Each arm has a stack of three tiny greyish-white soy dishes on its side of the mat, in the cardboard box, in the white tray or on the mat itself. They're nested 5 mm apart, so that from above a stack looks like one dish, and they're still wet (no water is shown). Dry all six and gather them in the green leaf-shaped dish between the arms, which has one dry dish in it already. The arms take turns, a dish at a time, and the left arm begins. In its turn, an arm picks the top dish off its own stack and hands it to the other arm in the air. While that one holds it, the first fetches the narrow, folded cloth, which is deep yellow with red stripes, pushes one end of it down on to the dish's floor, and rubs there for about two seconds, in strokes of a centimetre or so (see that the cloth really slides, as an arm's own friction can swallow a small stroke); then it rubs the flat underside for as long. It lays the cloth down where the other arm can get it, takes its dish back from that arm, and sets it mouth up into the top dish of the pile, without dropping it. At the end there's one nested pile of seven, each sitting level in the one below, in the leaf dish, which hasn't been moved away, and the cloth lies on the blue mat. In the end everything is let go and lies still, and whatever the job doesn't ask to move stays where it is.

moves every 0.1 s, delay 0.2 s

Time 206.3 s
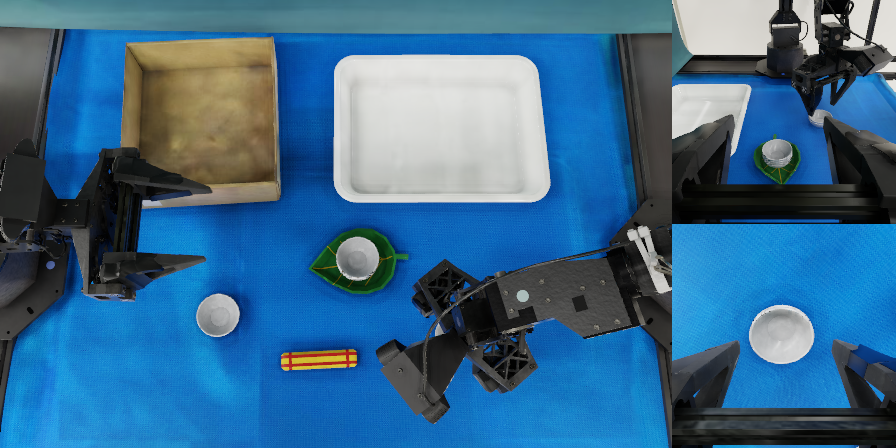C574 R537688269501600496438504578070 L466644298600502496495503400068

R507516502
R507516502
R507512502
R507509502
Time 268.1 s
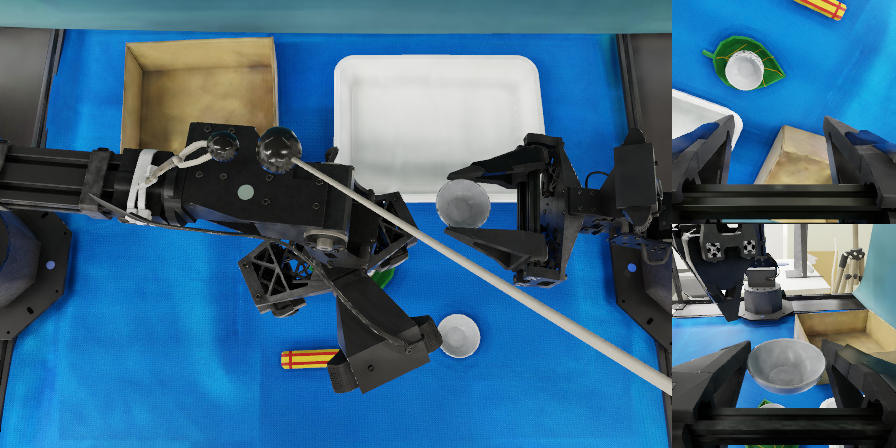C574 R530641299400498505505501600053 L502645284495600501409496459063

R508512503500501496490 L488513468500479499500
R504513503500501496490 L490518474500479499500
R503514503500501496490 L492522479500479499500
R503513502500501496490 L493527487500479499500
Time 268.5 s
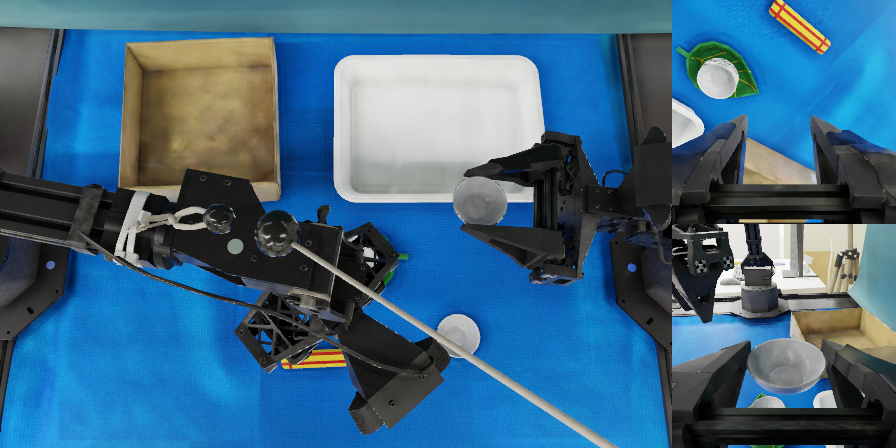C574 R534641300400498506506500600053 L499650275495600500423496436047

R503513502500501496490 L494530490500479499500
R502510502 L495532491500478499500
R501507501 L495533491500478500500
R500503501 L494537491500479501500
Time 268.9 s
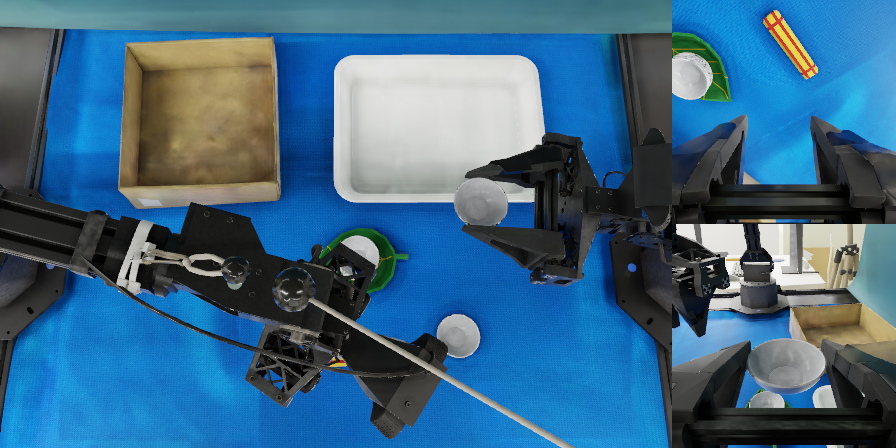C574 R534643300400499506506500600053 L496659272496600498444497417047

L494538491500479501500
L494538491500480501500
L494534492501482501500
L495528493501486501500
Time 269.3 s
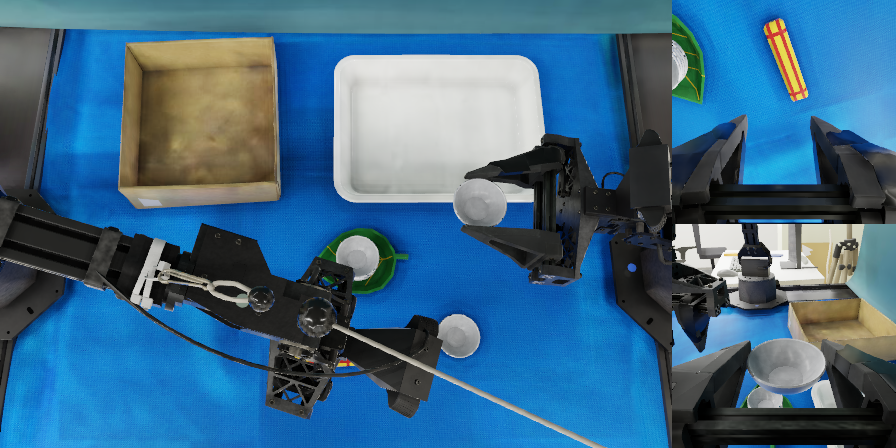C574 R534644300400501507507500600053 L495670270497600497469496405047

L495523494501489501500
L495521495501491501500
L495518496500492501500
L495516497500494501500
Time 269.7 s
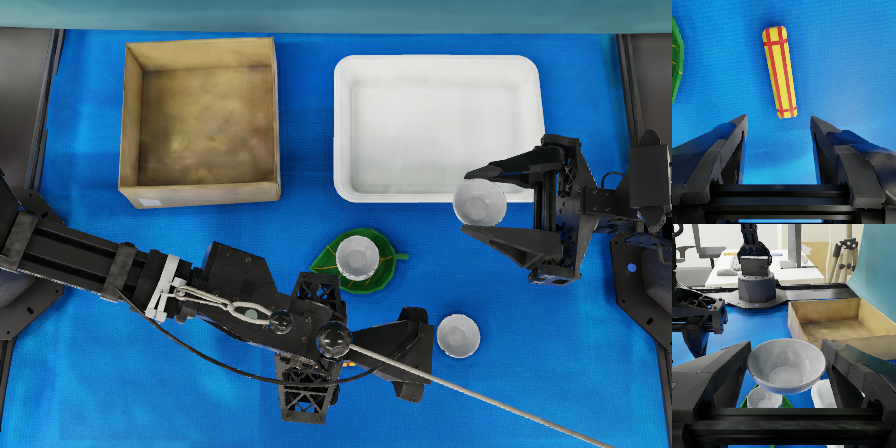C574 R534645300400501507507500600053 L494678268498600496487496401047

L495514496501495501500
L495512497501496501500
L494512497501496501500
L495512497501496501500
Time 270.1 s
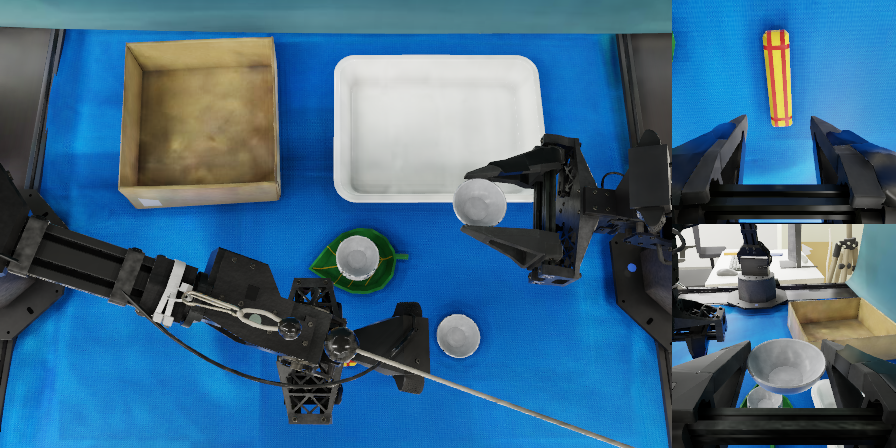C574 R534645300400501507507500600053 L493682267498600495496495400047

L495513497501496501500
L495510497
L495508498
L495505498
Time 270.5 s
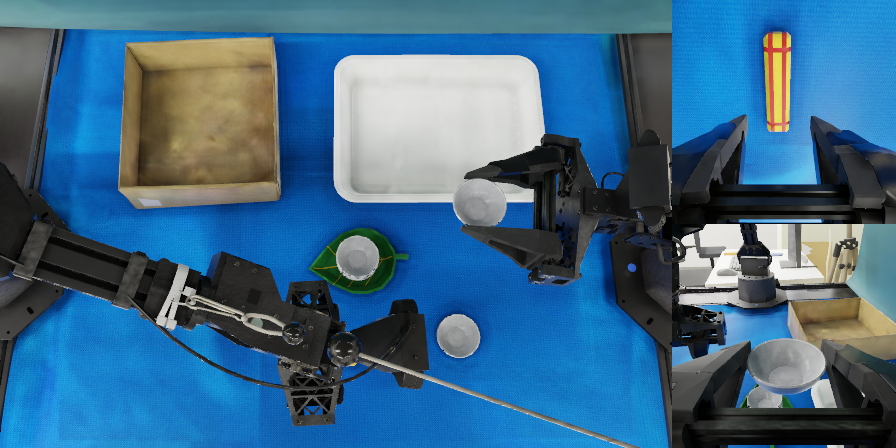C574 R534645300400501507507500600053 L493684267498600495501495400047

L495505498
L496505498
L496505498
L496504498
L498502500
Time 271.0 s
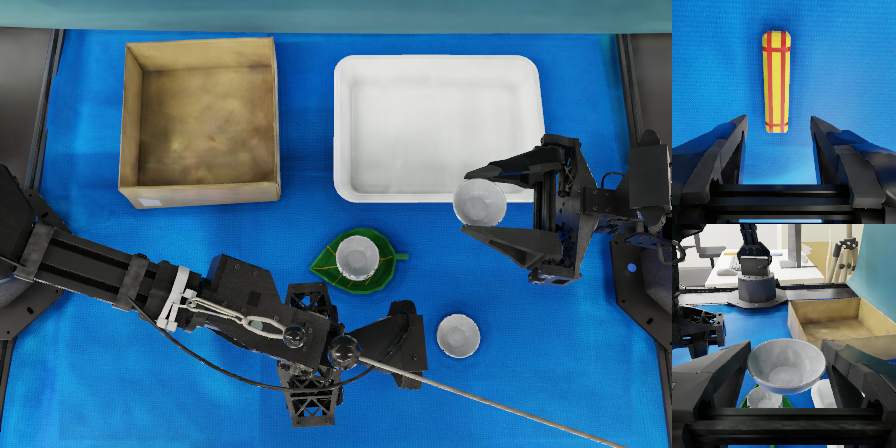C574 R534645300400501507507500600053 L492685267498600495502495400047

hold
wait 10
L501505501
L501510502
L502514502
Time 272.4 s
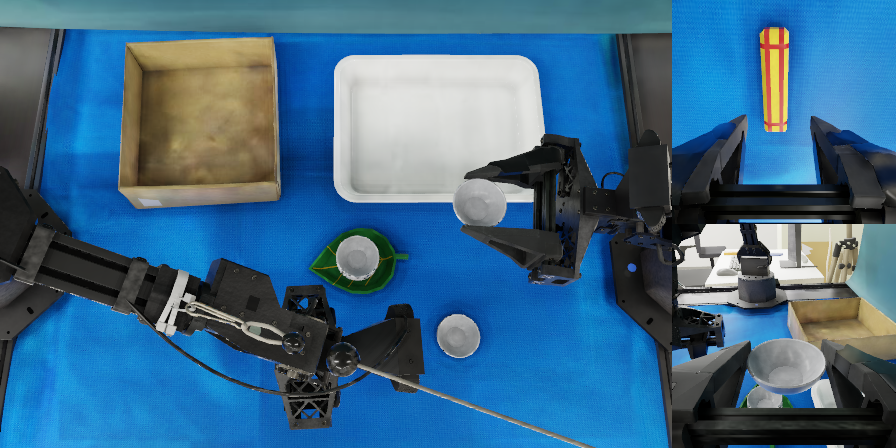C574 R534645300400501507507500600053 L492686266497600496501496400047

L501514502
L502513503
L501510503500501500500
L501509503
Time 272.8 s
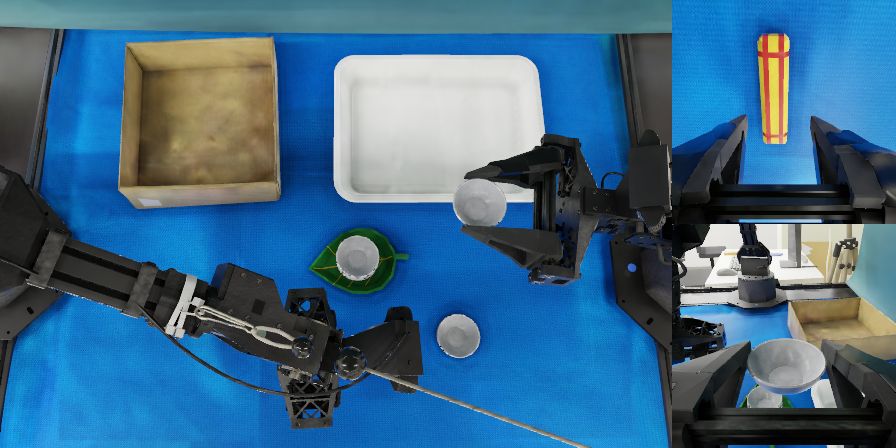C574 R534645300400501507507500600053 L492690266497600496501496400047

L501506503
L501506504
L501507503
L501507503
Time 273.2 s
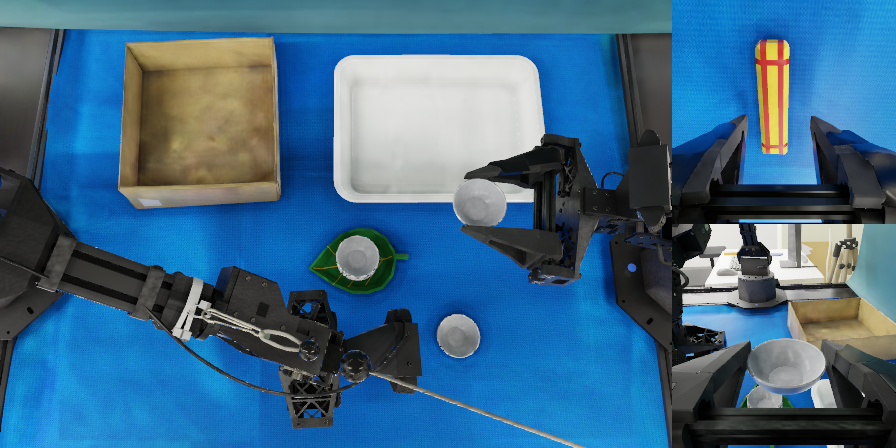C574 R534645300400501507507500600053 L492693266497600496501496400047

L501504503
L501501503
L501499503
L501499503
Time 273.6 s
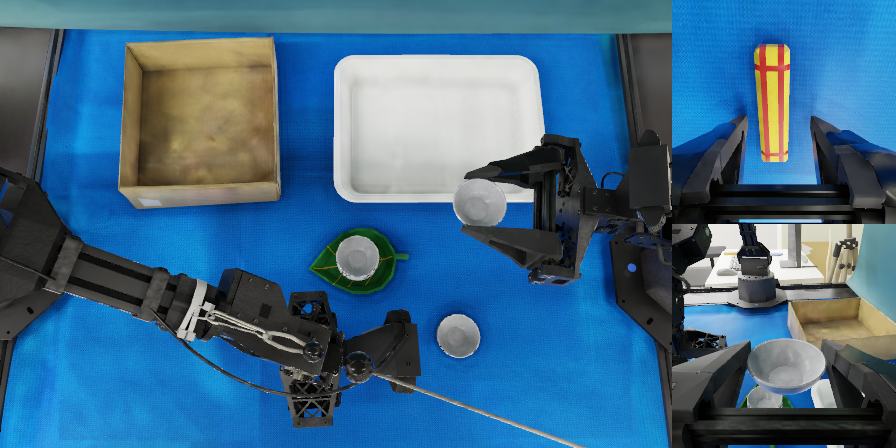C574 R534645300400501507507500600053 L492695266497600496501496400047

L501500503
L501499503
L501499503
hold
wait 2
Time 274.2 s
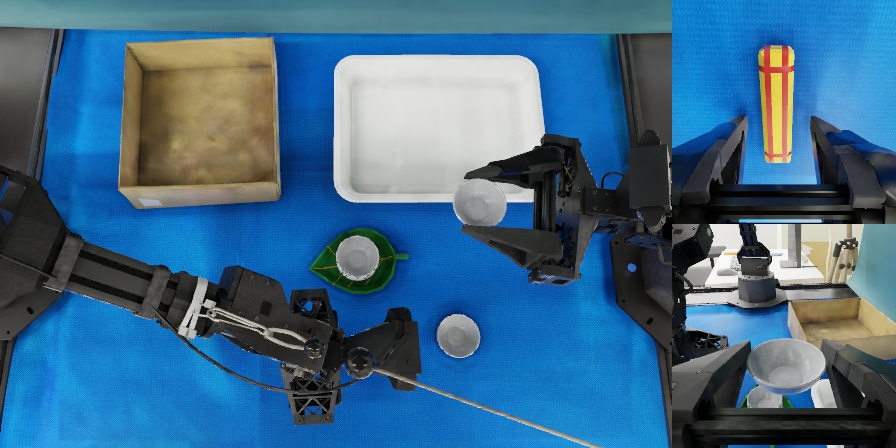C574 R534645300400501507507500600053 L492695267497600496501496400047

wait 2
L500500500500500500460
L500500499500500500460
L500500500500500500467
L500499500500500500480
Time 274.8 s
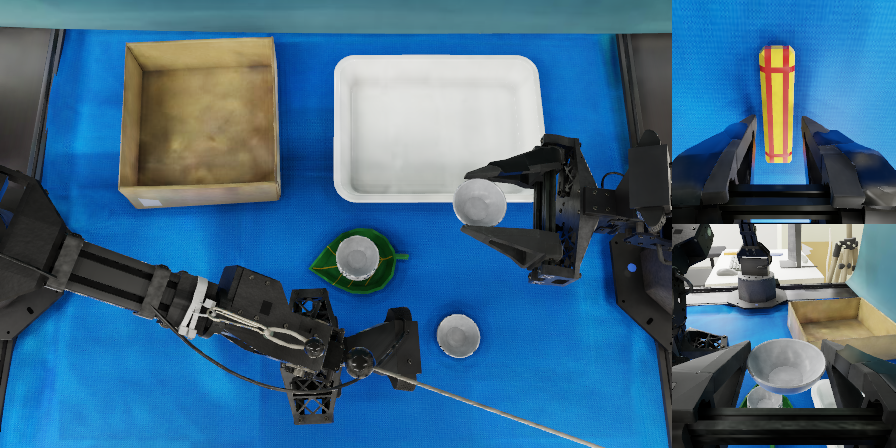C574 R534645300400501507507500600053 L492695267497600496500496400033

L500499499500500500480
L500500500500500500480
L501495500
L501490500499500498490
L503476501498500493490
L505463502497500488490
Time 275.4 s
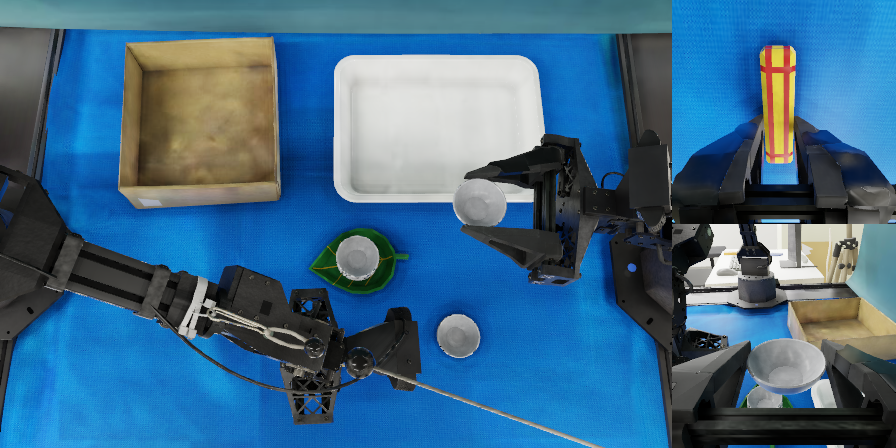C574 R534645300400501507507500600053 L492695267497600496500496400021

L509452504495500483490
L511449506494500479490
L511448507494500477490
L511447508494500476490
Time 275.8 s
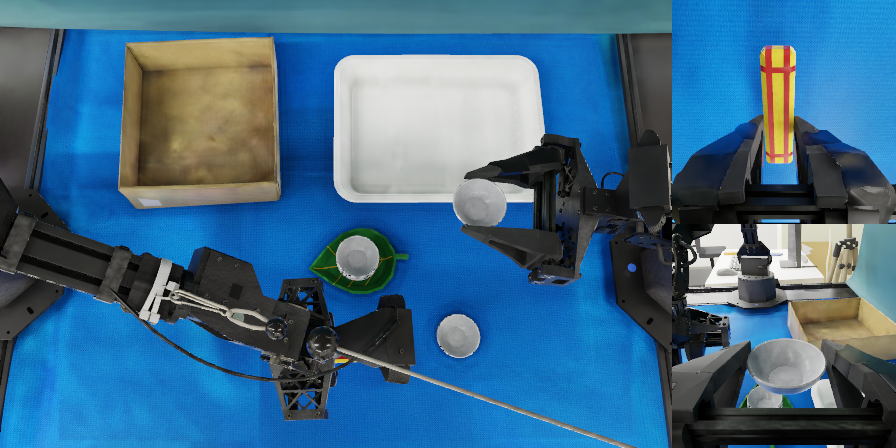C574 R534645300400501507507500600053 L493684268510599493499493400021

L511447507495500476490
L512448508495499476490
L515450511496500476490
L518454515497500476490
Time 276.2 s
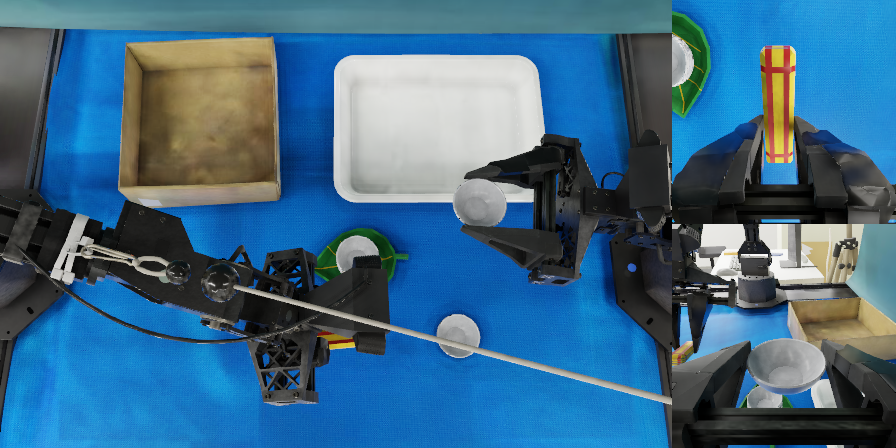C574 R534645300400501507507500600053 L496667271537592487497487401021

L523459520499499476490
L527462524499498476490
L529465526501498476490
L530465528501497476490
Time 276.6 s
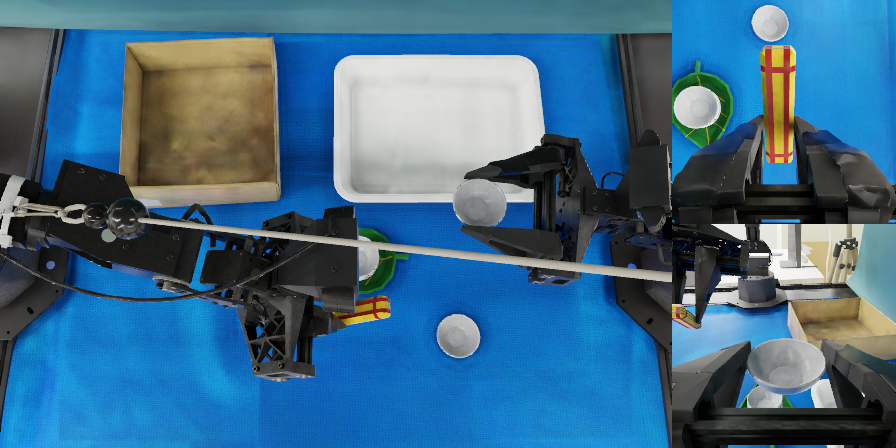C574 R534645300400501507507500600053 L502653277561578485493486401021

L530464527502497475490
L530464527503497475490
L530466527504496475490
L530468527504496476490
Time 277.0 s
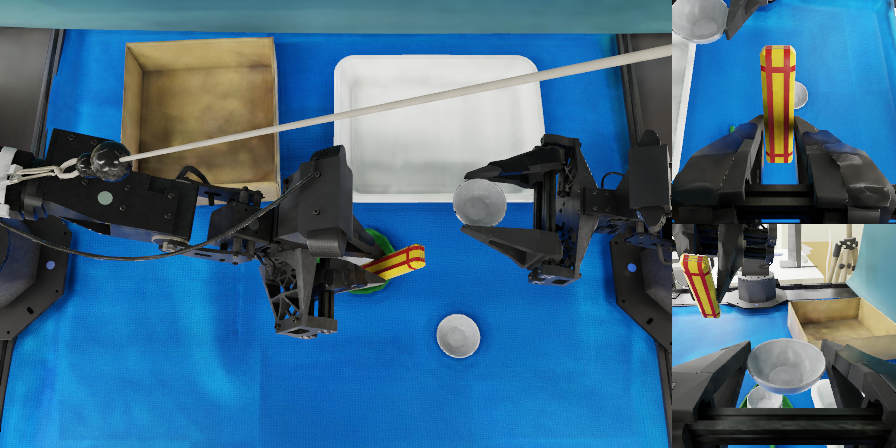C574 R534645300400501507507500600053 L512642287581558489493491401021

L534478524504497477490
L535488522503497479490
L529492515503497484490
L526494511502498486490
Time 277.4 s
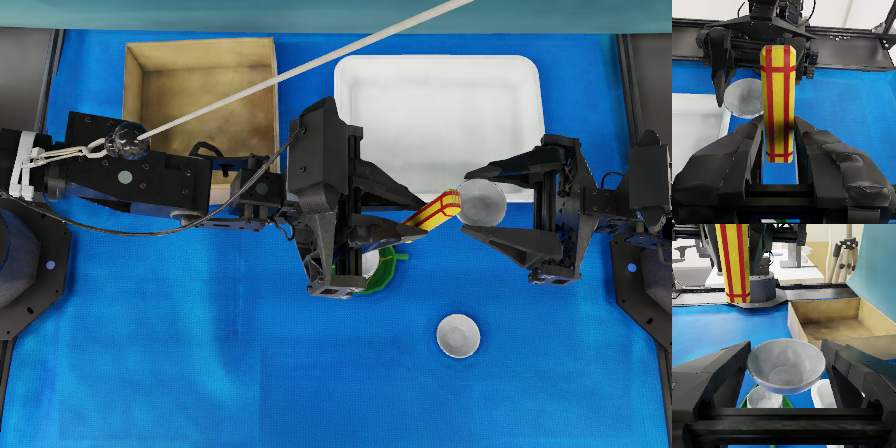C574 R534645300400501507507500600053 L521633296594534495495498400021

L524496508501498488490
L522497508501499489490
L519496508500499491490
L516495507500499492490
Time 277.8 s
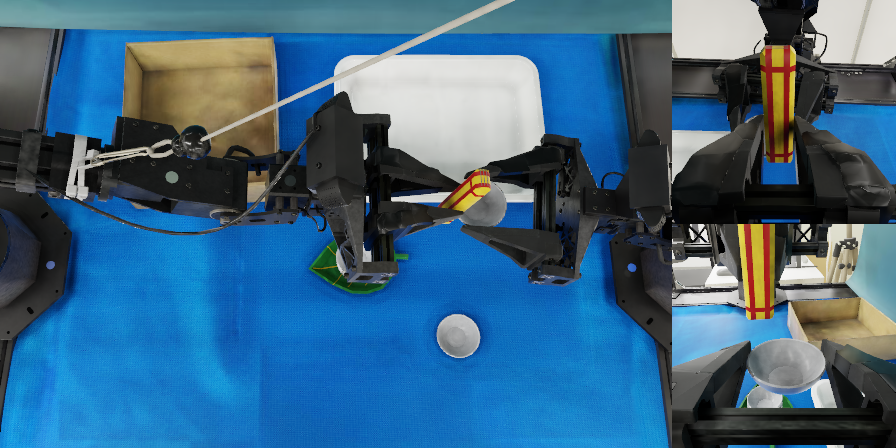C574 R534645300400501507507500600053 L529633300598520498498502400021

L513496505500499494490
L512496504500499494490
L511496504500499494490
L512496504500499494490
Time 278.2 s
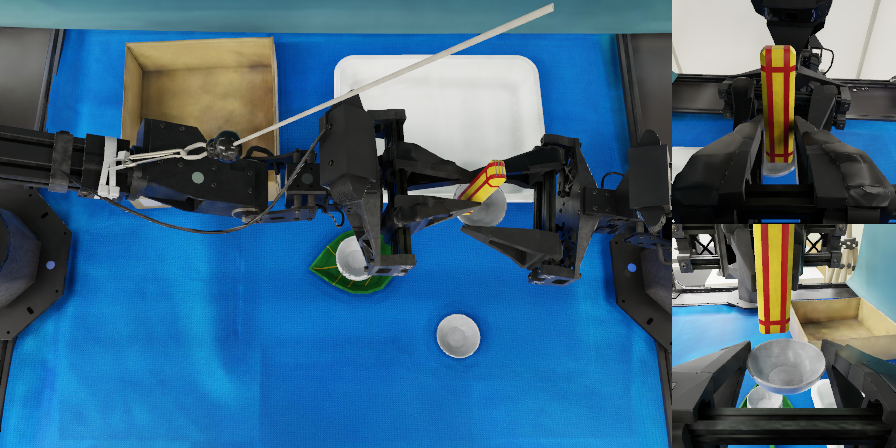C574 R534645300400501507507500600053 L533633302599513499499503400021

L512495504500499494490
L509495503500499495490
L506495502500500497490
L504495501
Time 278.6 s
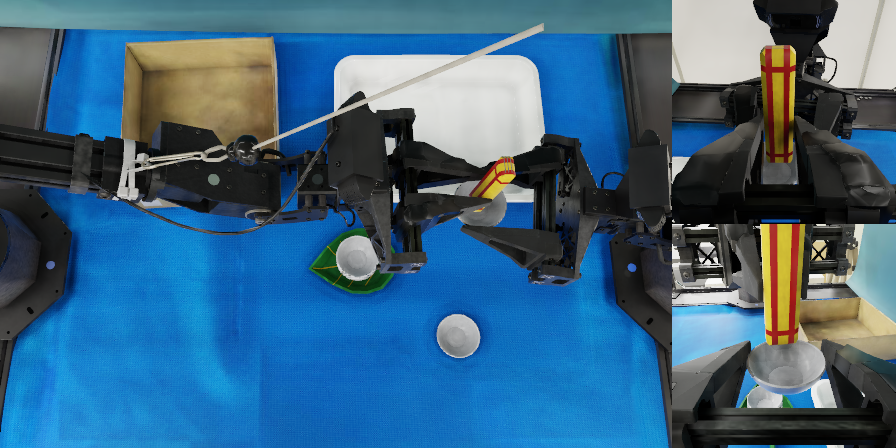C574 R534645300400501507507500600053 L536633303600509500500503400021

L504495501
L504497501
L503496500
L503497500
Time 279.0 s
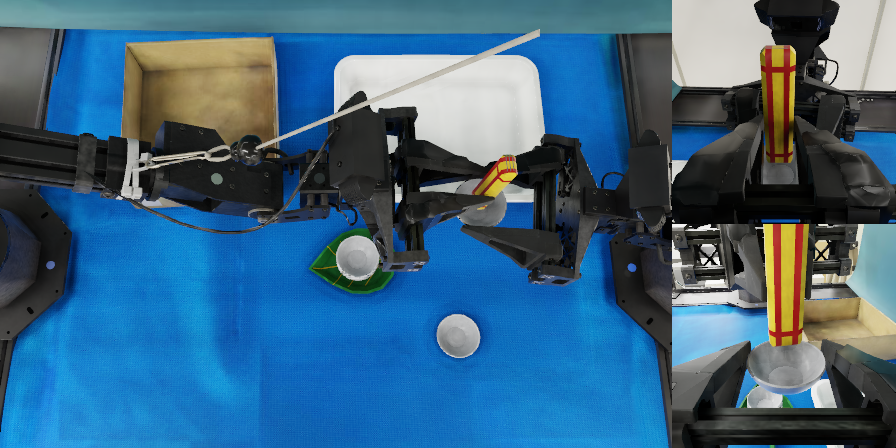C574 R534645300400501507507500600053 L536633303600508500499504400021

L502497500
hold
hold
hold
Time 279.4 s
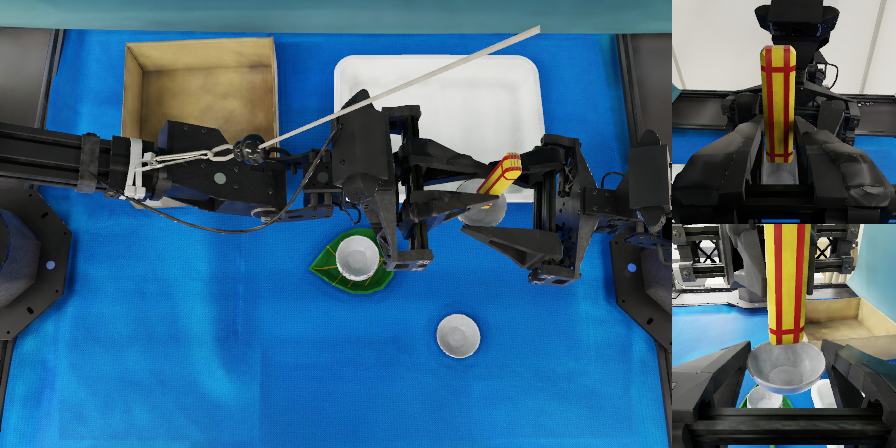C574 R534645300400501507507500600053 L537632303600507500500504400021

hold
L500504500
L500508500
L499512499
L498515500
L498516500
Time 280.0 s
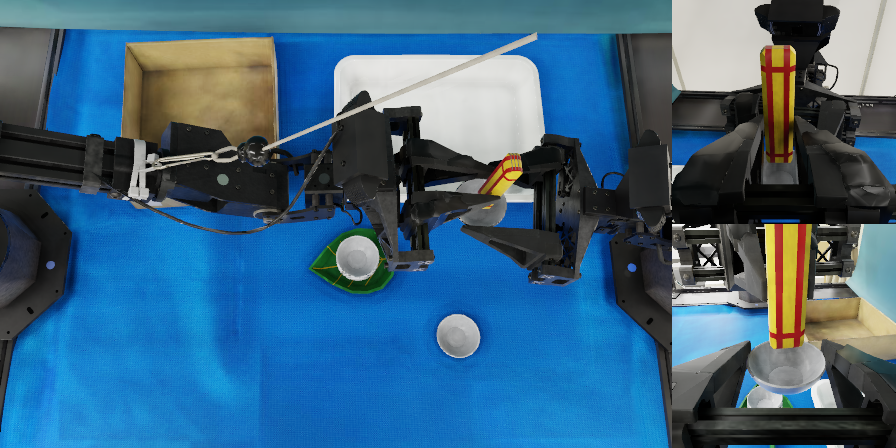C574 R534645300400501507507500600053 L537633303600506500500504400021

L498517500
L498514500
L497515500
L497514500
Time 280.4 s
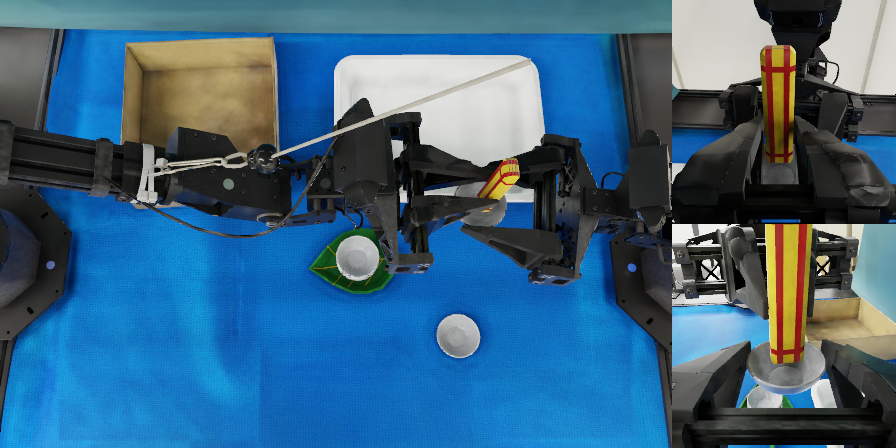C574 R534645300400501507507500600053 L538636303600505500500504400021

L497514500
L497511500
L497508500
L497507501
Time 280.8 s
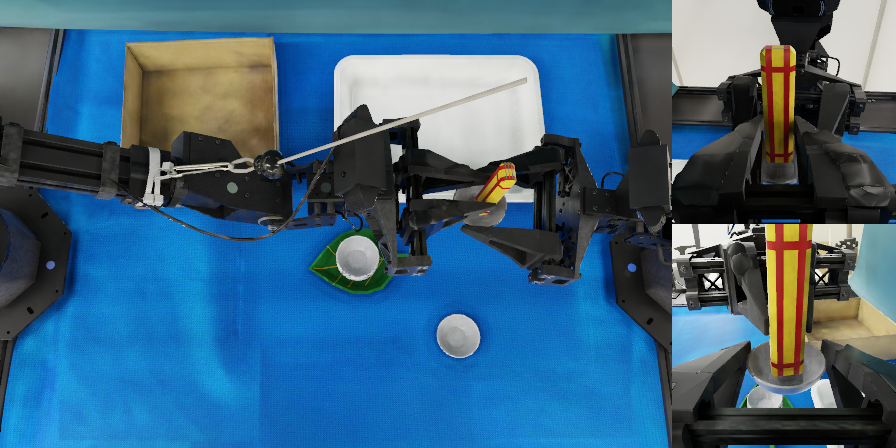C574 R534645300400501507507500600053 L538639303600505500500504400021

L497507500
L498505500
L499503500
L499503500
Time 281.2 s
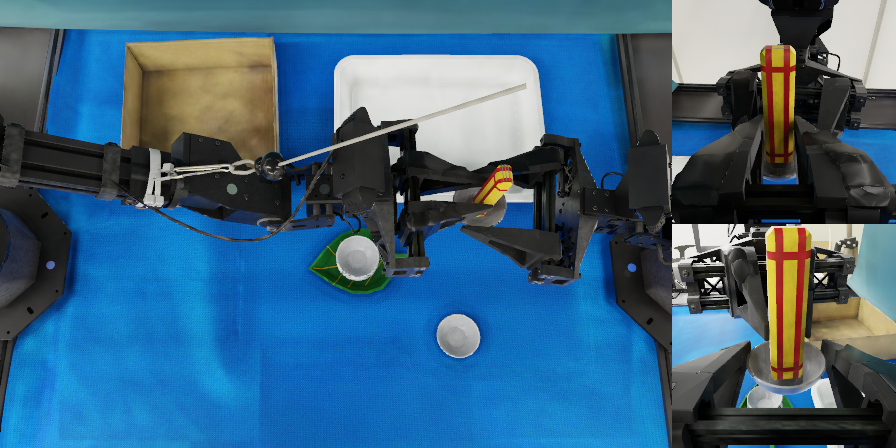C574 R534645300400501507507500600053 L537640303600506500500504400021

L499503500
L499502500
hold
L500502500
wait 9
L496500500
L493500500
L498500500
L504500500
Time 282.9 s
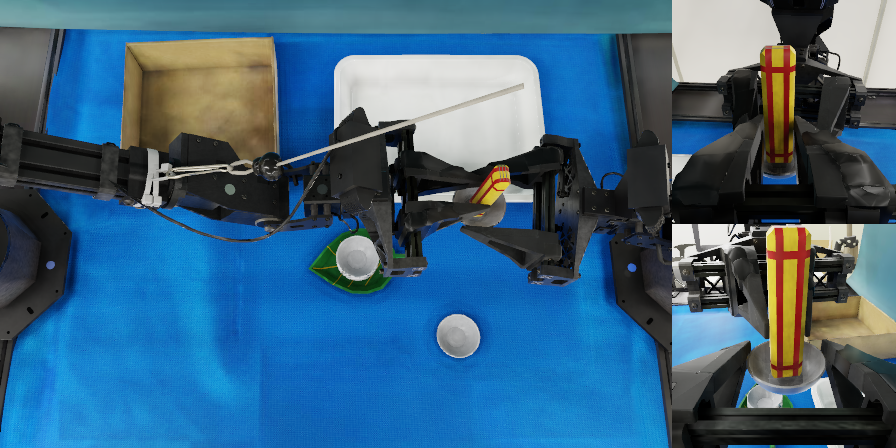C574 R534645300400502507507500600053 L537640303600506500500503400021

L508501500
L511502500
L506501500
L500501500
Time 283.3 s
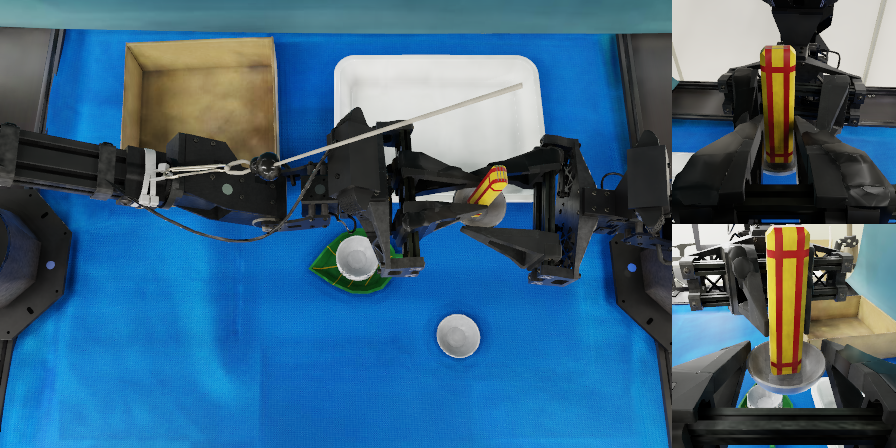C574 R534645300400502507507500600053 L537640303600506500500503400021

L495501500
L492500499
L498500500
L505500500
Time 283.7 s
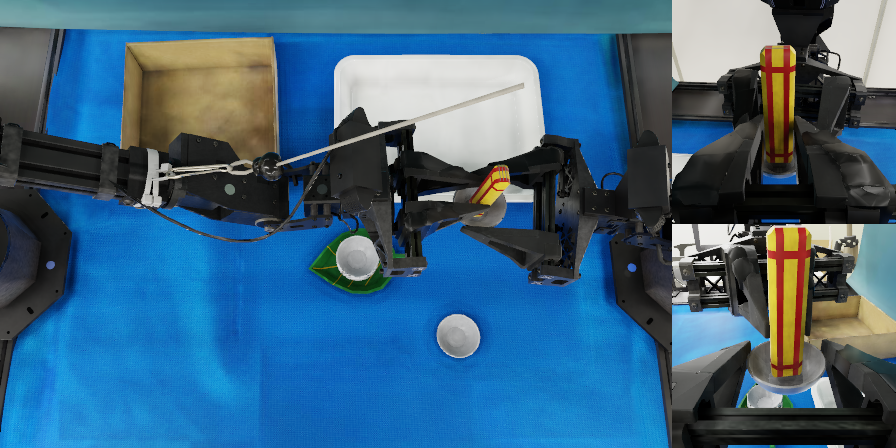C574 R534645300400502507507500600053 L536640303600506500500503400021

L509501500
L512502500
L506501500
L499501500
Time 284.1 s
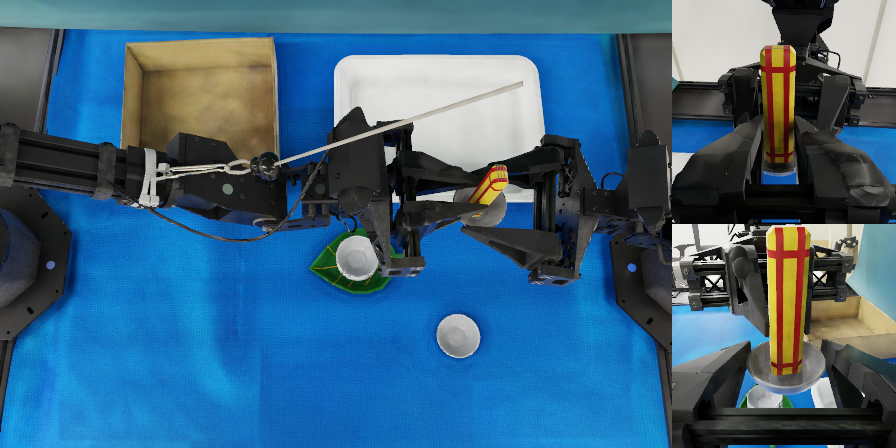C574 R534645300400502507507500600053 L537640303600506500500503400021

L495502500
L492501499
L498500500
L505500500
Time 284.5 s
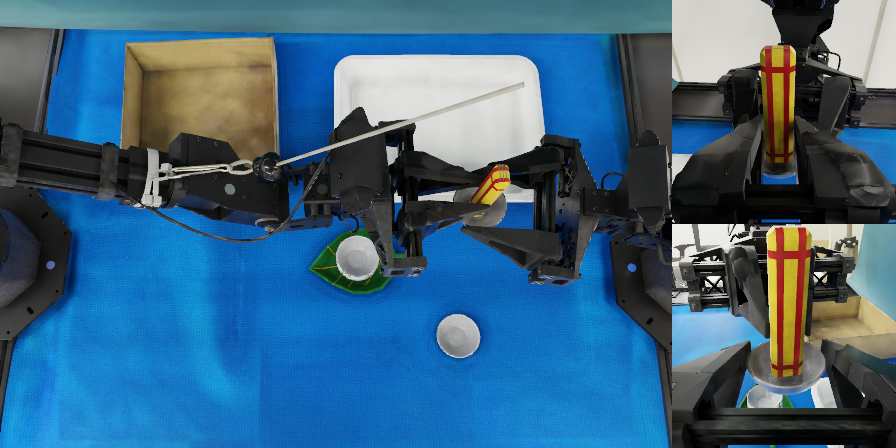C574 R534645300400502507507500600053 L536640303600506500500503400021

L509502500
L511502499
L506502500
L499501501
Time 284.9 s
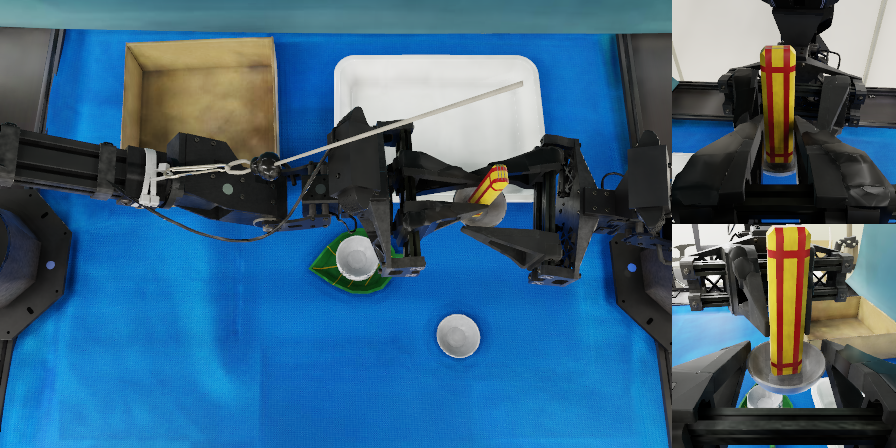C574 R534645300400502507507500600053 L537640303600506500500503400021

L495501500
L492500499
L494488500
L497472500
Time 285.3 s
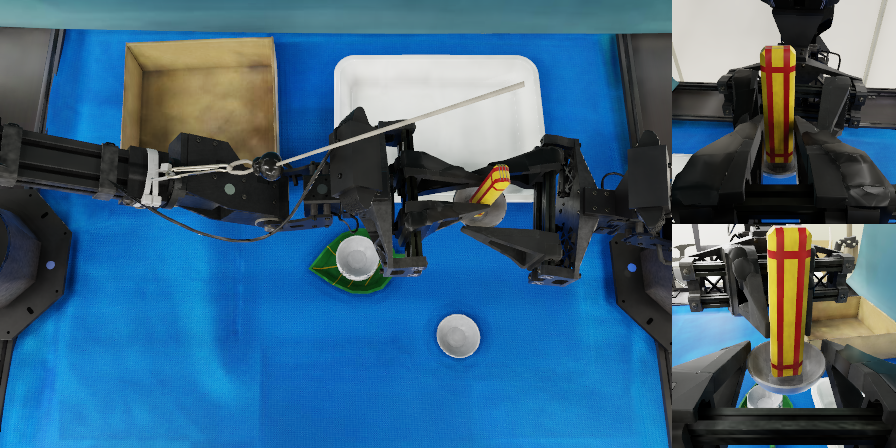C574 R534645300400502507507500600053 L536640303600506500500503400021

R500500500517500498490 L495463500
R500501500535500495490 L492455500500500497490
R501504500550500493490 L492456501501500495490
R500506499557500491490 L493461500501500495490
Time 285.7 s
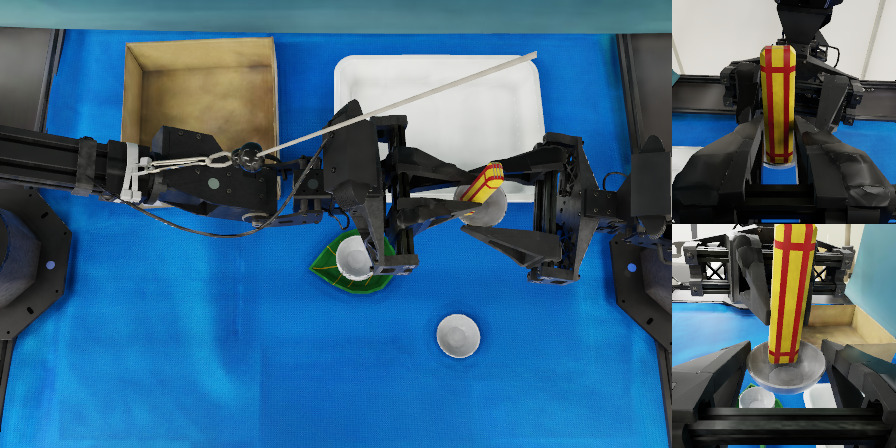C574 R534644300400500507507486599053 L534637303599511500500503400021

R500507499560501490490 L495472501500499495490
R500507499560501490490 L496478500500500496490
R500508498560500490490 L498483499501500496490
R500507498559500490490 L499484499501500496490
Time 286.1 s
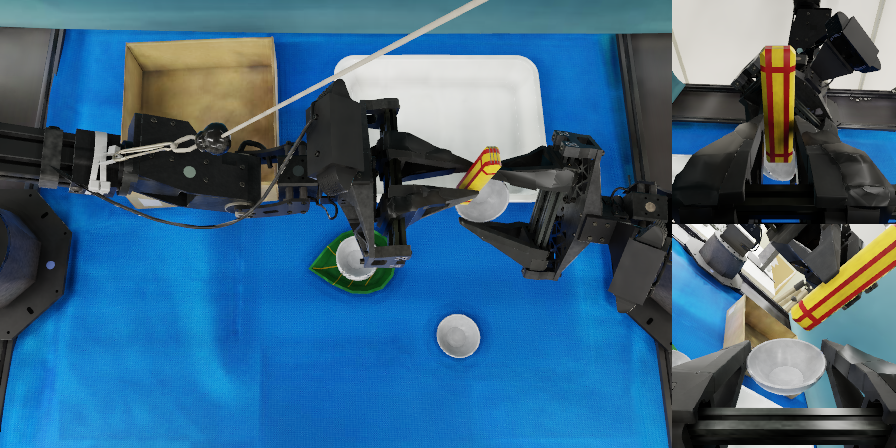C574 R534643300401502510506428570053 L531630303600510500500503400021

R501507499560500490490 L500485499500500496490
R500506499560500490490 L500485499501500496490
R501508499560501490490 L501485499501500496490
R501509498559501489490 L502485499501501496490
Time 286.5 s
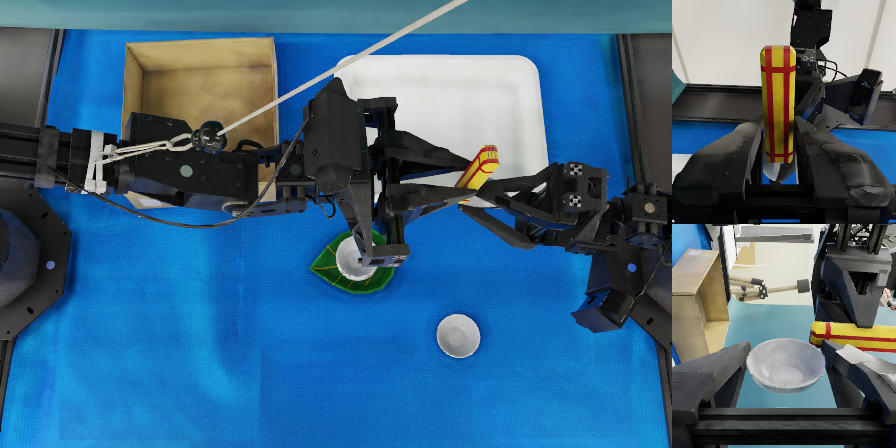C574 R534644299401502514496401487053 L531629304600510501500503400021

R501508499559501490490 L506487498500501496490
R501509498559500489490 L509491499
R500509498558500489490 L513498500
R501509499555500490490 L515507500
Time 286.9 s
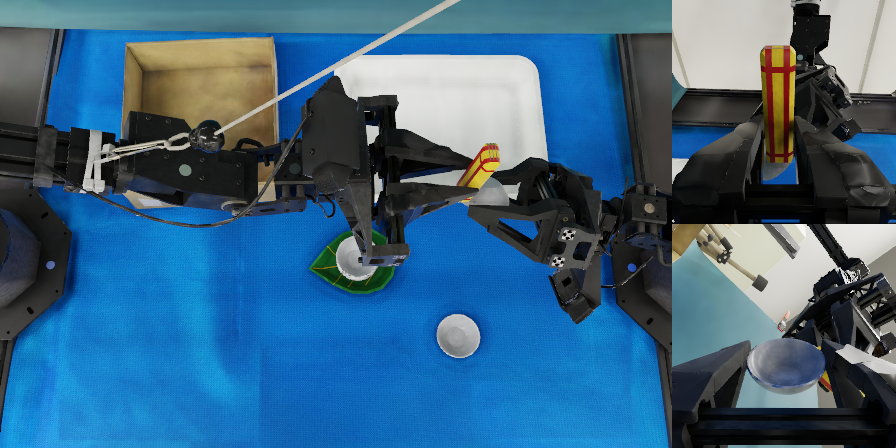C574 R534644299401499517487441420053 L531627303600508500500504400021

R501510499535500492490 L512506499
R501508500515500495490 L510506499
R501509500504500496490 L509506499
R501509500501500497490 L509508499
